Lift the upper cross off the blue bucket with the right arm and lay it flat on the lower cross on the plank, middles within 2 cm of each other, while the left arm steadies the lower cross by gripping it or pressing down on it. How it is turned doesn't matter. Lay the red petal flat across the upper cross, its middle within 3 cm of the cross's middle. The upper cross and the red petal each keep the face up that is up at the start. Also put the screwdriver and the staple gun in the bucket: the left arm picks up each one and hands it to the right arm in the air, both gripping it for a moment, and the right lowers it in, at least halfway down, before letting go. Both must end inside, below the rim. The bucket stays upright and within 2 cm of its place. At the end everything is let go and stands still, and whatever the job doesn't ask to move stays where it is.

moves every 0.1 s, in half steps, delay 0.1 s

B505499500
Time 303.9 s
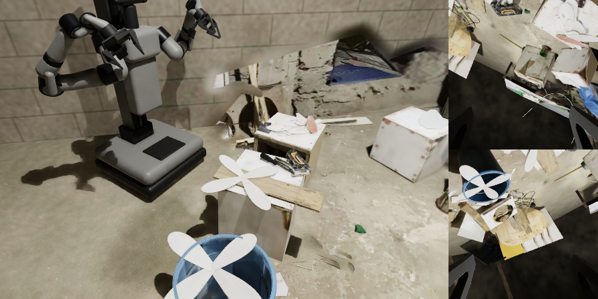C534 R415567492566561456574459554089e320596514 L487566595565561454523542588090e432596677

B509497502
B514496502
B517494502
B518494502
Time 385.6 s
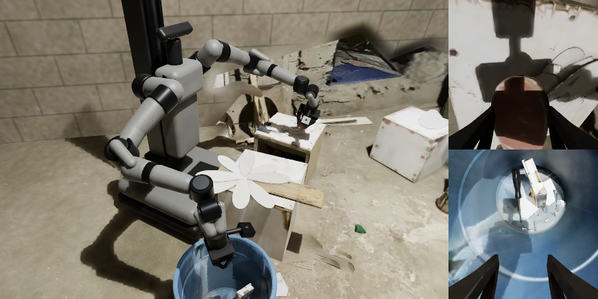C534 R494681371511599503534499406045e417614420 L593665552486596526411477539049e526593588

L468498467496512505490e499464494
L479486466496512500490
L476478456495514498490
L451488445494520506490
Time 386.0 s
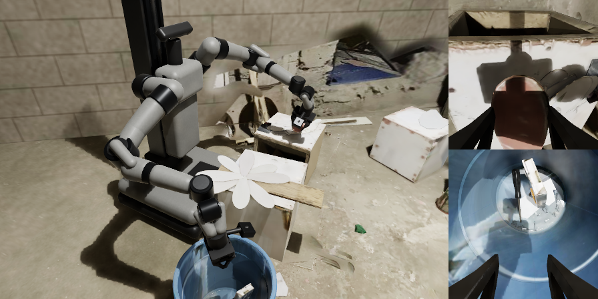C534 R494681371511599503534499406045e417614420 L585664544485596524416474548049e526588588

L466498464496514505490e500478491
L468500467496514502490e499474489
L468490454495516498490
L457486439493520499490
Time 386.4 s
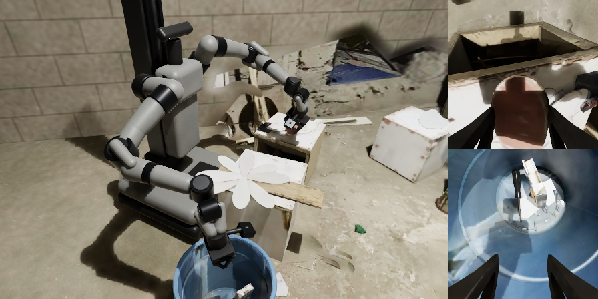C534 R494681371511599503535499406045e417614420 L576664537483595524423472557049e525585588

L470494457496514500490
L468502463496514497490e500482488
L460502456495516496490e499478487
L453496444494520494490
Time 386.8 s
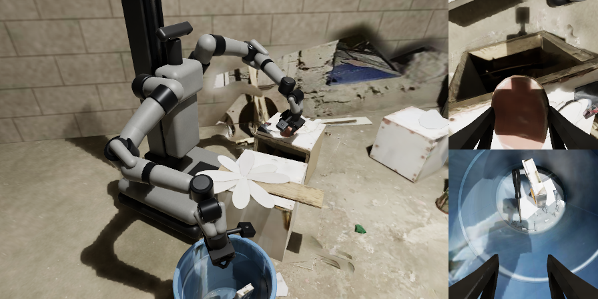C534 R494681371511599503535499406045e417614420 L568664529485596524429473565049e525582586

L475490454493514495490
L471498459494516494490
L461506458495518491490
L447504445495524491490e505488479
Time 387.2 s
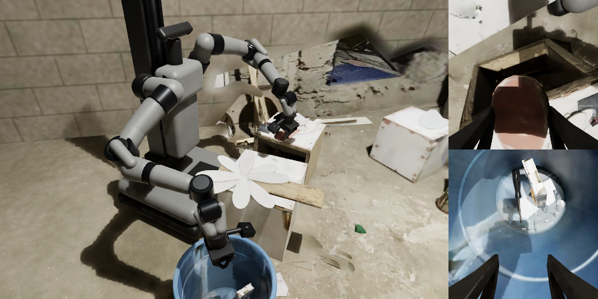C534 R494681371511599503535499406045e417614420 L560663521489597522436477573049e525581585

L471500459496516493490e504484477
L476494456495514491490
L465496449494518489490
L446504443495524491490
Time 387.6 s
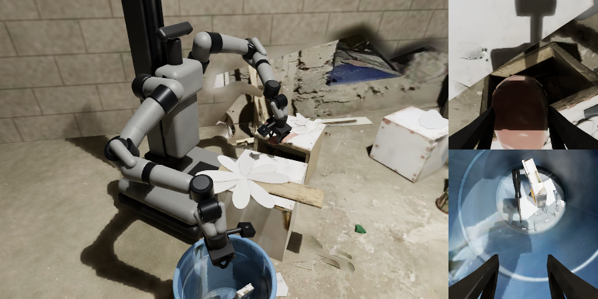C534 R494681371511599503535499406045e417614420 L552664513496598521444481580049e526579582

L465502457495516496490
L471500459494514494490
L465500453494518489490
L447502440494524489490e510496460
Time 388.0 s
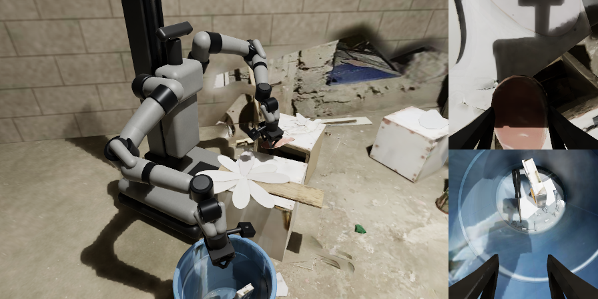C534 R494681371511599503535499406045e417614420 L544664506501598519452484586049e527580578

L463500454494518494490e507492467
L471496456494516494490
L464498451493518492490
L445504441493524492490
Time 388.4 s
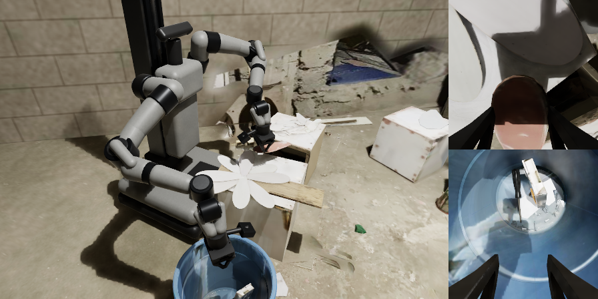C534 R494681371511599503535499406045e417614420 L536665497507598516462487592049e529580572

L460502456494518494490
L468498458496516493490
L462500452495518491490
L445502441493524492490
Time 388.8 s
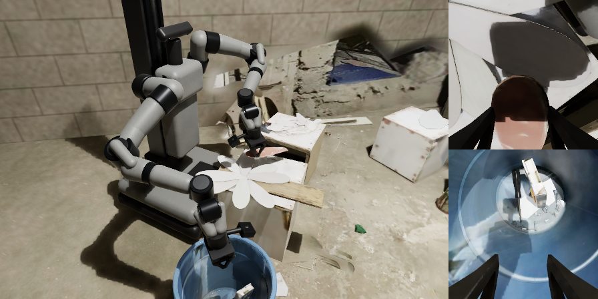C534 R494681371511599503535499406045e417614420 L527665489512598513473491596049e530581566

L461500458494516494490
L464500460496516493490e501496456
L461502453495520491490e500496445
L444502439493524492490
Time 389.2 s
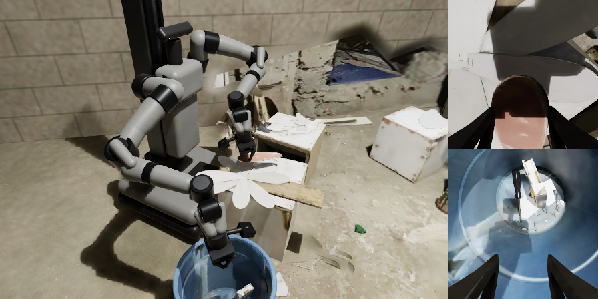C534 R494681371511599503535499406045e417614420 L518666482517598509484493599049e531582557

L469500456494514494490
L470510462496514493490
L470518462495516491490
L464518460496516493490
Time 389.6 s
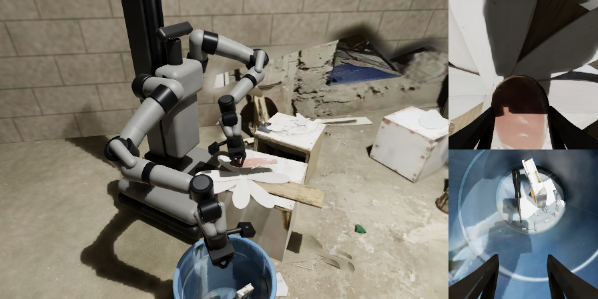C534 R494681371511599503535499406045e417614420 L510667474521598505495496600049e531583548

L475520466495512496490
L487528477496508497490
L487530484496506497490
L492522486
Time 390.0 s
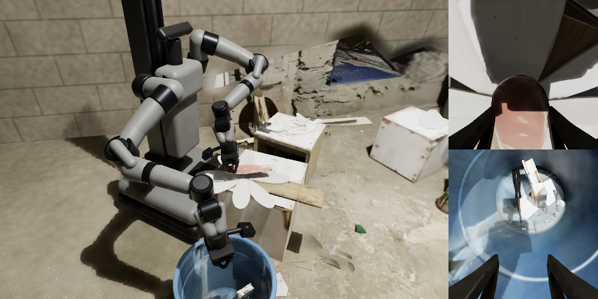C534 R494681371511599503535499406045e417614420 L506671469524597502502498600049e530586541

L494518489
L501518493
L503520496
L501518493
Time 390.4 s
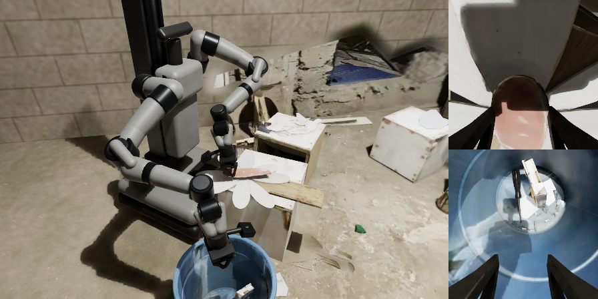C534 R494681371511599503535499406045e417614420 L505674468524597501503498600049e529589539

L502516492
L502514495
L502512495
L502508495
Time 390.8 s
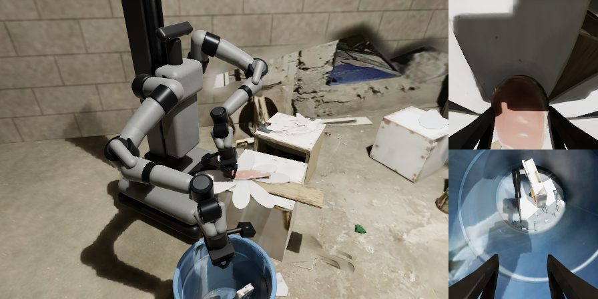C534 R494681371511599503535499406045e417614420 L504677468524597501503498600049e529590539

L503506494
L502504495
L502504495
L502502495
L502502495
L503502496
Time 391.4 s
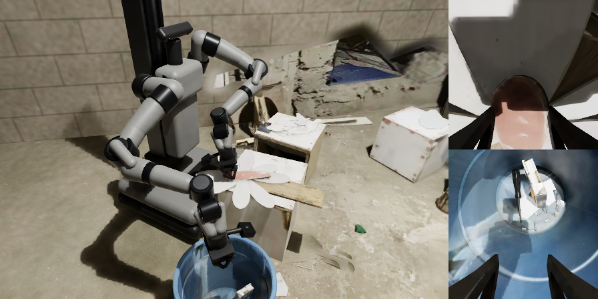C534 R494681371511599503535499406045e417614420 L505677468524597501503499600049e529591539

hold
hold
hold
hold
L500502500500502500514
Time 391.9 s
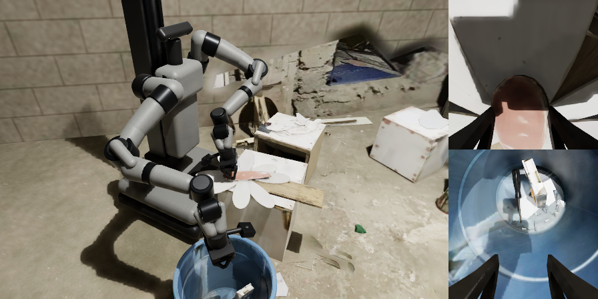C534 R494681371511599503535499406045e417614420 L505677467525597500503499600049e529591539

L500502500500502500514
L500502500500500500513
hold
hold
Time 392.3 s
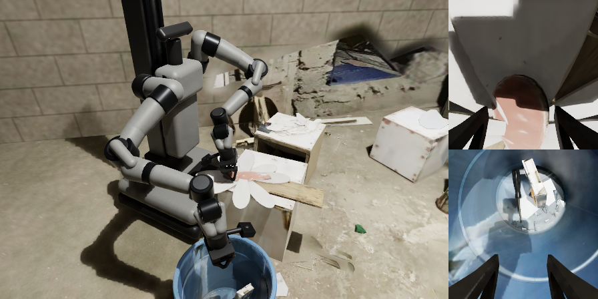C534 R494681371511599503535499406045e417614420 L505677467525597500503499600061e529591539

hold
hold
L498490501
L494478501
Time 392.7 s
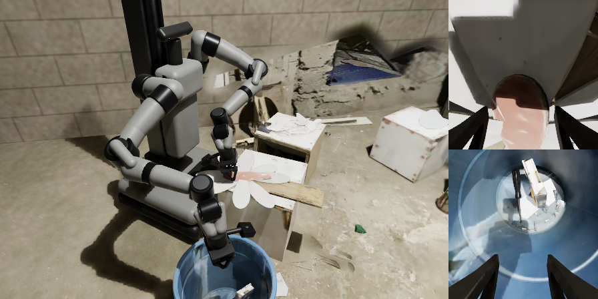C534 R494681371511599503535499406045e417614420 L505677467525597500503499600061e529590539

L497456504
L500440509
L526428522
L543428536
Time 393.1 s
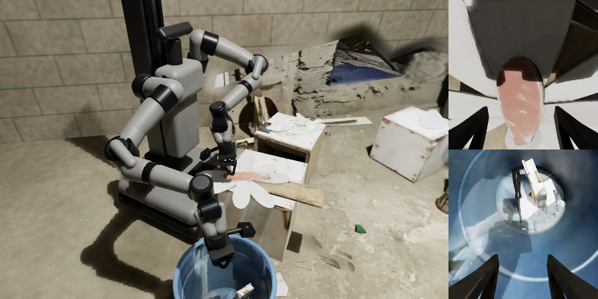C534 R494681371511599503535499406045e417614420 L504669468525597499504500600061e530585542

L555426543
L555426543
L542440534
L533454527e486452542
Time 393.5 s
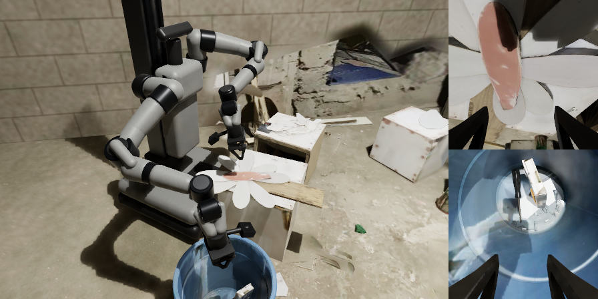C534 R494681371511599503535499406045e417614420 L514655475525597499504500600061e530575554

L514478517e490468519
L504488503
L495498498
L495498498
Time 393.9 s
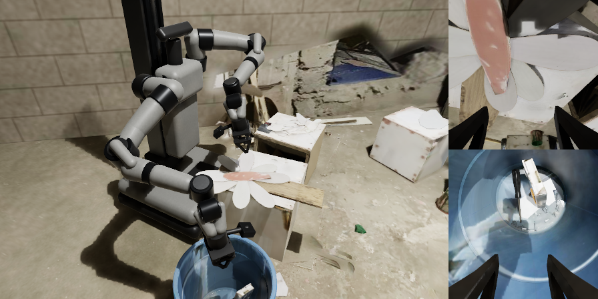C534 R494681371511599503535499406045e417614420 L517650478526597500503499600061e528569559

L495498498
L496500500
hold
hold
hold
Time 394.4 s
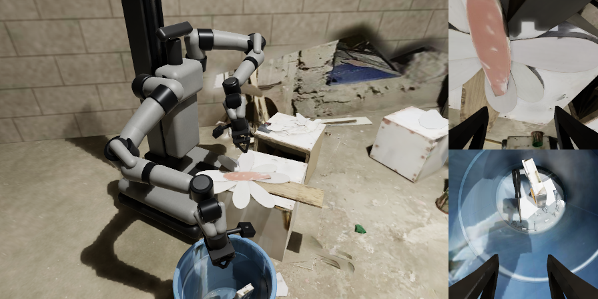C534 R494681371511599503535499406045e417614420 L517650478525597500503499600061e528569559

hold
hold
hold
hold
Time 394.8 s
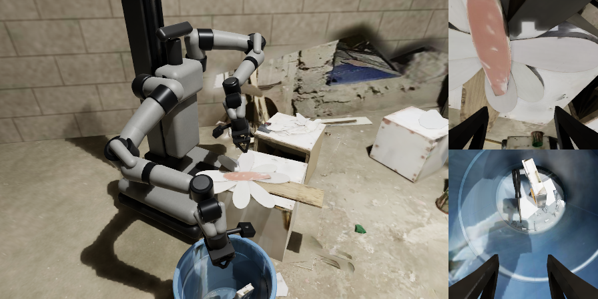C534 R494681371511599503535499406045e417614420 L517650478525597500503499600061e528569559

hold
hold
hold
hold
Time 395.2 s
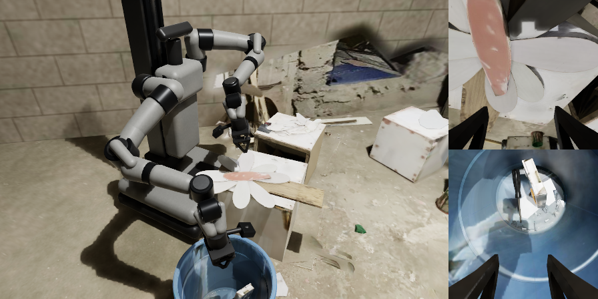C534 R494681371511599503535499406045e417614420 L517650478525597500503499600061e528569559

hold
hold
hold
hold
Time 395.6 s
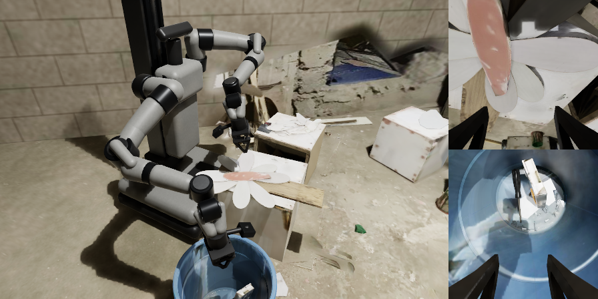C534 R494681371511599503535499406045e417614420 L517650478525597500503499600061e528569559

done
